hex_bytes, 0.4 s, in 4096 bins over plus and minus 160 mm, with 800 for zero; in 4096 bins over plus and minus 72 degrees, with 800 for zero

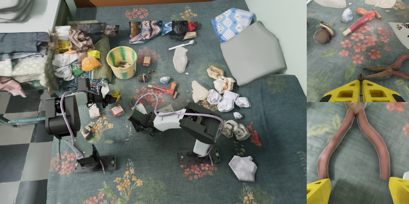R -62 961 376, -23 85 47, 86 -5 51, 66. L -198 893 495, 86 40 32, 37 -3 -93, 3. Camera 981, 0 89 46, 100 1 0

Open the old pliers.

7B57F98197FB9198010137EA85CA1781B800803FFF
